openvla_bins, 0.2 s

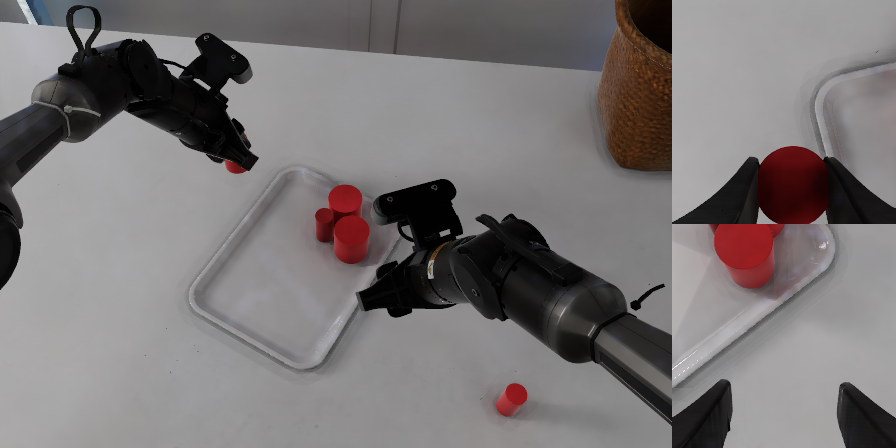R 90 60 699, -15 13 98, 94 -29 19, 58. L -132 -106 808, 35 17 92, 71 59 -38, 34. Camera 730, 0 -53 -85

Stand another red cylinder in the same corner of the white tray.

138 139 123 123 132 133 149 138 138 122 127 130 130 58
